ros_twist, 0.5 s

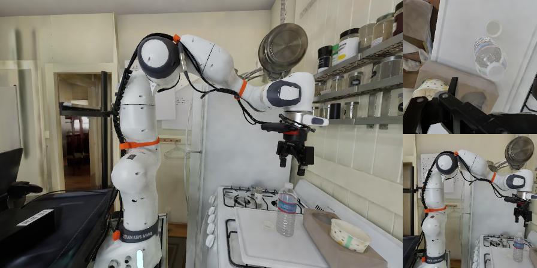R 530 -71 316, 0 0 -100, 11 99 0, 87. Camera 88 -507 482, 22 97 -8, 98 -21 5

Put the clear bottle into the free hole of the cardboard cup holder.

twist: {linear: {x: 0.011, y: 0.021, z: -0.065}, angular: {x: 0.00, y: 0.00, z: 0.00}}
gripper: {position: 0.076}
